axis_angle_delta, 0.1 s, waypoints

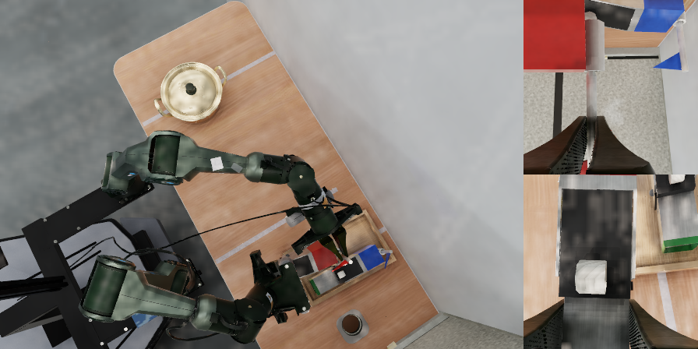R 227 -252 131, 43 19 -88, -11 -96 -26, 42. L 368 -279 208, 6 -87 -49, 100 6 2, 7. Camera 213 -201 1102, 10 18 -98, 87 -49 0

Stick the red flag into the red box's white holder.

right position: 0.1 -0.1 0.1; rotation: -0.63 0.66 -0.42 0.5; gripper: 0.0
left position: 0.0 0.0 -0.4; rotation: 0.35 -0.74 -0.57 0.6; gripper: 0.0
